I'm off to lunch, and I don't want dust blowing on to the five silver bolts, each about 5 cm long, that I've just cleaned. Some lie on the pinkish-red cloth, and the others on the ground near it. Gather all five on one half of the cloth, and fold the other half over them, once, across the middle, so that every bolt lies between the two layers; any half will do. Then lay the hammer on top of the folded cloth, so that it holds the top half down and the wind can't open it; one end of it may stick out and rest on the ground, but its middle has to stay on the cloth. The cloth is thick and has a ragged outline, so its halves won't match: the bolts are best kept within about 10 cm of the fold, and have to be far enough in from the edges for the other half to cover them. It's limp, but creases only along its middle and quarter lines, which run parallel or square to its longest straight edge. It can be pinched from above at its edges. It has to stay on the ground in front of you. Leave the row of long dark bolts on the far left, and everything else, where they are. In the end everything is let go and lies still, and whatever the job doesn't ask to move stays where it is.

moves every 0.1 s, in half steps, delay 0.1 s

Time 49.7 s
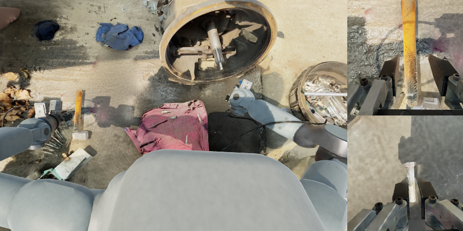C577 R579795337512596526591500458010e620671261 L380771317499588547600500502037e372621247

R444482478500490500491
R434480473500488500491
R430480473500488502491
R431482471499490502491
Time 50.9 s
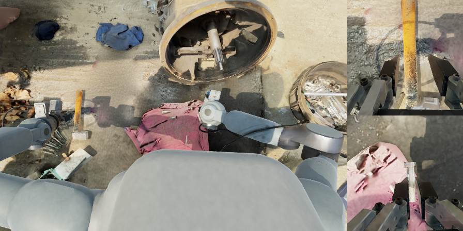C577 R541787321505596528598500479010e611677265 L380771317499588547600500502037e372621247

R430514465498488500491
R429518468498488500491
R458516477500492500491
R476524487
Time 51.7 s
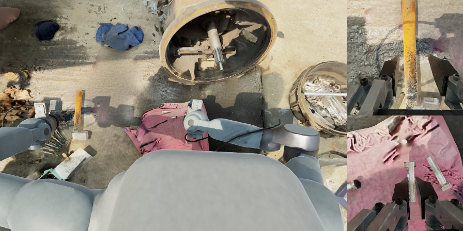C577 R527797315503596528599501487010e601683266 L380771317499588547600500502037e372621247

R501522496
R497510497500498500514
R497504497500498500513
R497502497500498500511
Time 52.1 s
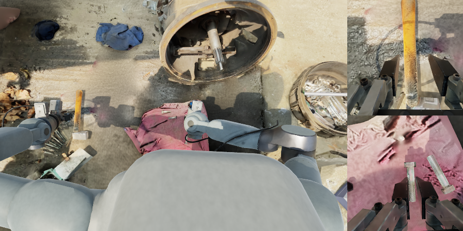C577 R527799315503596527599501487018e600684265 L380771317499588547600500502037e372621247

R497502497
hold
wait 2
R498490499
R500478500
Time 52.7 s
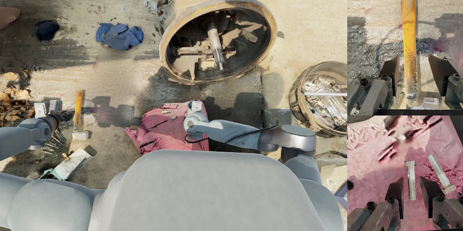C577 R527799314503596527599500488021e600683266 L380771317499588547600500502037e372621247

R500466502500500500510
R501460504500502500510
R497462503500502500514
R499466502500500500510
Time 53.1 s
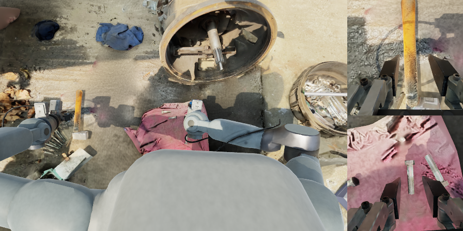C577 R527792314504596527599500487032e602682266 L380771317499588547600500502037e372621247

R501480504500500502506
R501490504
hold
hold
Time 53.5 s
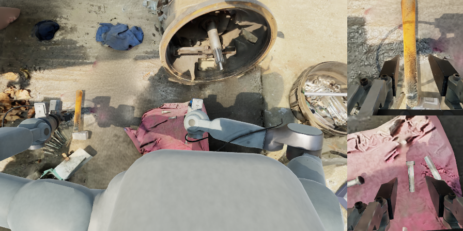C577 R527790314503596527599501488038e603681266 L380771317499588547600500502037e372621247

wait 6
R495494481496502499500
R491490461494502499500
R480486441492502502500
R481484428490502502500
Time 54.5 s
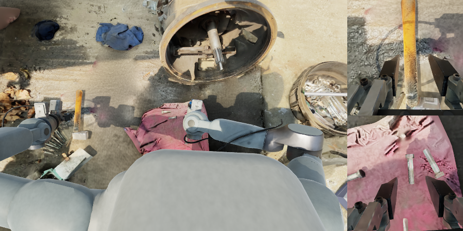C577 R526788308504597524599500486038e603682265 L380771317499588547600500502037e372621247

R479484427490502502500
R480486433490502502500
R482490441490502502500
R486492450492502502500
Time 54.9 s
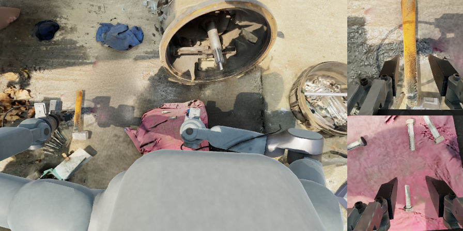C577 R522785296503598517599500484038e604683263 L380771317499588547600500502037e372621247

R488494460
R490496467496502501500e501496506
R495500479e501492512
R497498486
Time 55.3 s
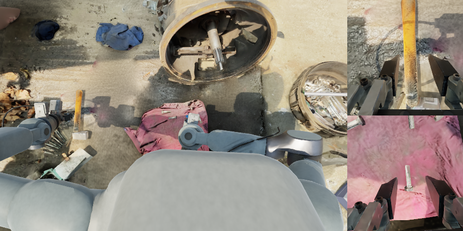C577 R521784290503599514598500482038e604683262 L380771317499588547600500502037e372621247

R494498483498498500500
R493498479496500501500
R493500479
R493500481
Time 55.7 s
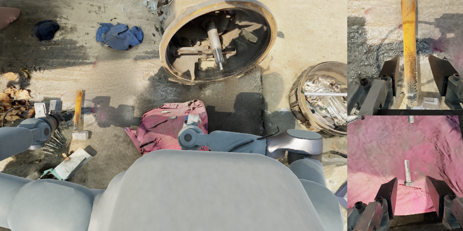C577 R520783287503599513598500482038e604683263 L380771317499588547600500502037e372621247

R491500481498500500500e499492515
R495500487e498490519
R496498499
hold
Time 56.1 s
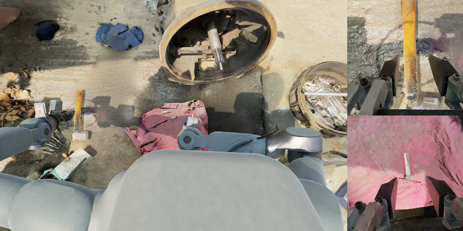C577 R520783285503599512598500481038e604682264 L380771317499588547600500502037e372621247

R497500497
R497502497
R497500497
hold
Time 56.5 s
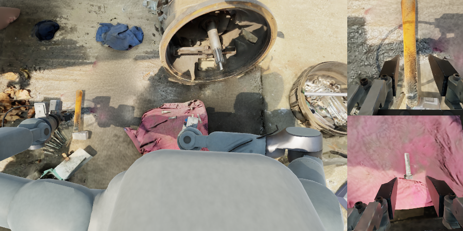C577 R519783285503599512598500481038e603682265 L380771317499588547600500502037e372621247

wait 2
R499516502498496500500
R499532504499494502500
R504542507
R506546507500494500500
R501544506
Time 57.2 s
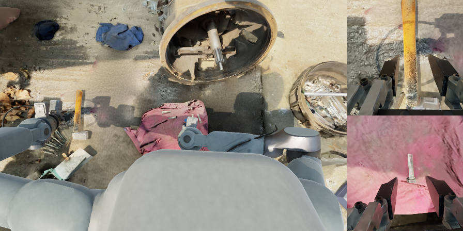C577 R519789286500599512599501485038e602683264 L380771317499588547600500502037e372621247

R505542505
R505538503
R507538504
R505528503
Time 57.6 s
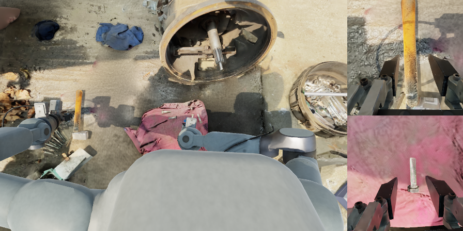C577 R518798287500599512599502486038e600684264 L380771317499588547600500502037e372621247

R505520503
R502510501500498498463
R502506500500498498463
R502502500500500500473
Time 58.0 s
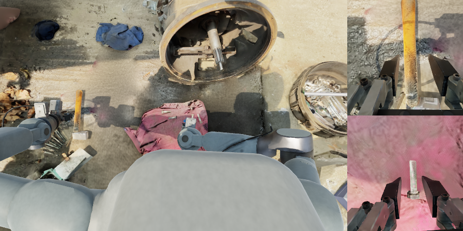C577 R519800287501599511599501487013e599685264 L380771317499588547600500502037e372621247

R502502501500500500488
R502502501500500500488
R502502501500500500488
R502490501
R502476501
R500460502
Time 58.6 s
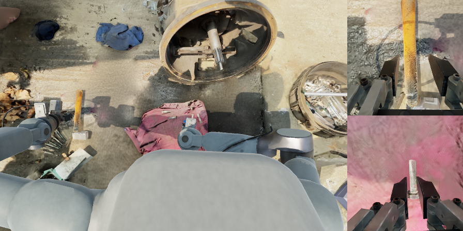C577 R519798286501599511599500487013e599685264 L380771317499588547600500502037e372621247

R497452503
R497458503
R497464503
R499480502
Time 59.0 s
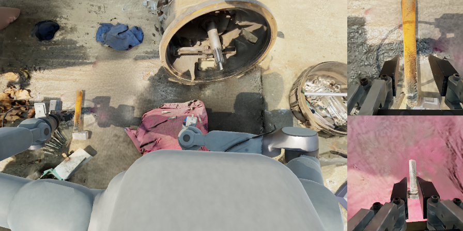C577 R519791286501599511599501487013e602683265 L380771317499588547600500502037e372621247

R499490504
Re500494508
hold
hold
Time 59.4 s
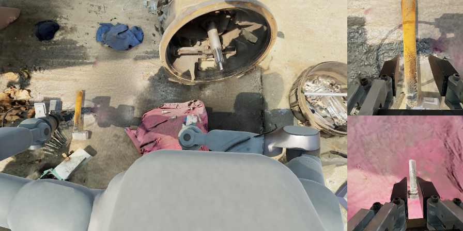C577 R519790287501599512599501487013e602682266 L380771317499588547600500502037e372621247

hold
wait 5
R500500508502494500490
R498498517502486500490
R496494534502474501490
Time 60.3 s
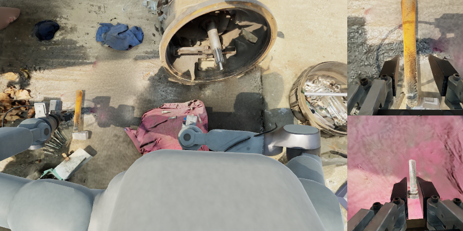C577 R519789288500599512599501490013e602681267 L380771317499588547600500502037e372621247

R495492547504468501490
R498492554504466499490
R498494552504464499490
R495494557506464501490
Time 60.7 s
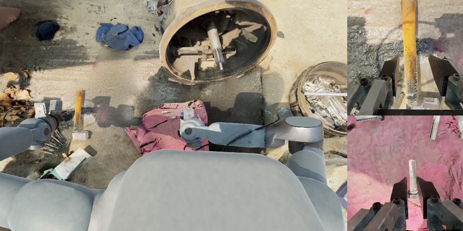C577 R518788296496599513599502513013e602677273 L380771317499588547600500502037e372621247

R494498553504464501490
R494502553504464501490
R496504554504464499490
R498508554504462499490
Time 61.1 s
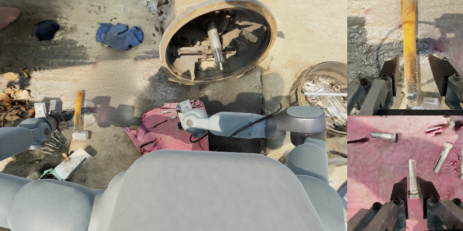C577 R516788307491599514591502541013e601670281 L380771317499588547600500502037e372621247

R496508554504462501490e476454553
R500512545504468499490e472452554
R504514542505470497490
R502524526503482497490
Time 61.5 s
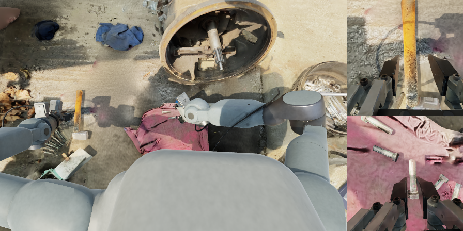C577 R515789315487598514580502560013e598664288 L380771317499588547600500502037e372621247

R502532518501494498490
R502540508e467496518
R501544504e467498516
R505530505
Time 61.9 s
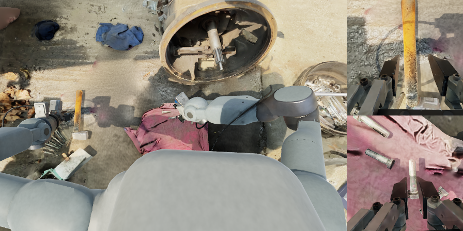C577 R515797317487598514576502565013e592663291 L380771317499588547600500502037e372621247

R505520505
R500510500500498500514
R498504499500498500510
R498502500500500500508
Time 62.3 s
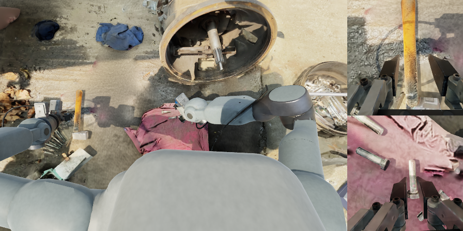C577 R515799318487598514576501565017e590664292 L380771317499588547600500502037e372621247

hold
hold
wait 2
R498488500
R498478500
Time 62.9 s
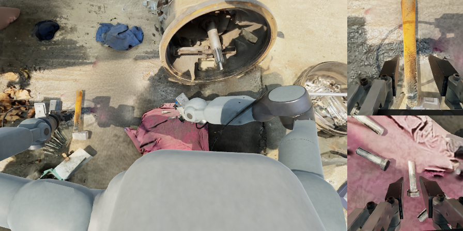C577 R515799318487598514576501565022e590663292 L380771317499588547600500502037e372621247

R499466502500500500509e508468517
R502460501500500500509e509462520
R503462503502498500515
R502468500500498500510
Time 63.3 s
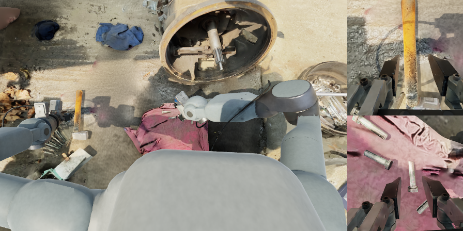C577 R515792318487598514576501565032e592659294 L380771317499588547600500502037e372621247

R501484498500500500506
R502494500
hold
hold
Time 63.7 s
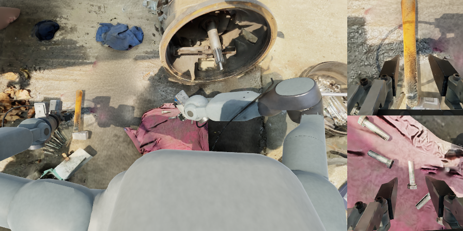C577 R515790318487598514576500565037e593657295 L380771317499588547600500502037e372621247

hold
R498496484500494502500
R497492468500486502500
R493490444500476502500
R490486432500470502500e499474515
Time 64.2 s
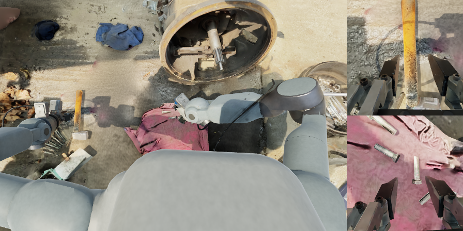C577 R514789314485598514572501570037e594656295 L380771317499588547600500502037e372621247

R492490442498478500500e493476516
R493490444500476500500
R489490437502470501500
R491492436500474502500
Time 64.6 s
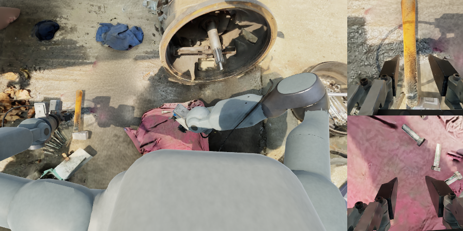C577 R513787300482598511556501583037e594652297 L380771317499588547600500502037e372621247

R489492437499476502500
R488492433500472502500
R490494439500474502500e482488512
R491496436500474502500e478490513
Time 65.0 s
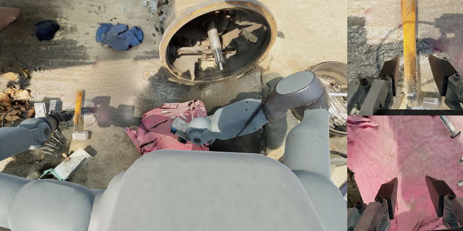C577 R511786288479597508540502591037e592651298 L380771317499588547600500502037e372621247

R491496436502472501500
R493498438500476500500
R493500446498478500500
R496500456500480500500
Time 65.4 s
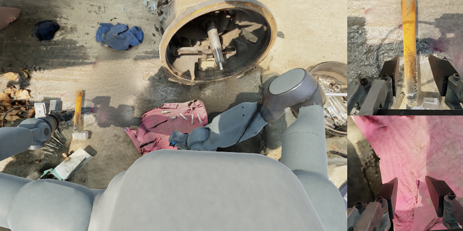C577 R509785278477597505526501597037e589651300 L380771317499588547600500502037e372621247

R497500460500484500500
R498500467500486500500
R499502471500488500500
R500502482500492500500e501508496
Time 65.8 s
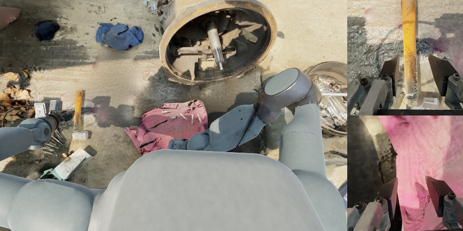C577 R508785271476597503516501599037e586651300 L380771317499588547600500502037e372621247

R498500484500494500500e503508495
R499500486500494500500
R498500484500494500500
R498500482500494500500
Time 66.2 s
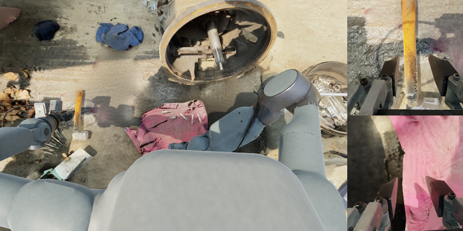C577 R508785268476597502512501599037e586652300 L380771317499588547600500502037e372621247

R498500482500492500500
R499502488500494500500
R503502493
hold
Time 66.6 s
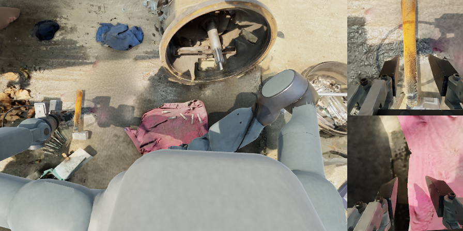C577 R508785266475597501508501600037e585653300 L380771317499588547600500502037e372621247

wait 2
R500514500
R500526500
R500536502
R501538504502498500500
